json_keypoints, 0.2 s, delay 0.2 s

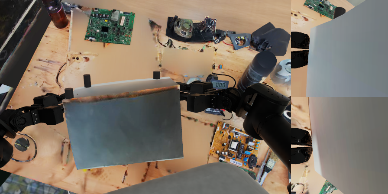R 524 -81 54, 41 68 -61, 84 -2 54, 0. L 504 218 54, 48 -62 -62, -84 -12 -53, 0. Camera 147 9 975, 36 -1 -93, -3 -100 0
{"right": {"points": [475.5, -163.5, 126.1, 516.1, -81.2, 48.1, 532.9, -81.7, 58.9]}, "left": {"points": [446.3, 292.4, 128.5, 496.0, 216.7, 49.1, 512.8, 219.2, 59.8]}}

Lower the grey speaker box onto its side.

{"right": {"points": [461.1, -160.5, 114.6, 498.1, -76.6, 36.6, 515.7, -77.8, 46.1]}, "left": {"points": [438.2, 287.1, 116.0, 484.2, 209.5, 36.2, 501.5, 212.6, 45.7]}}
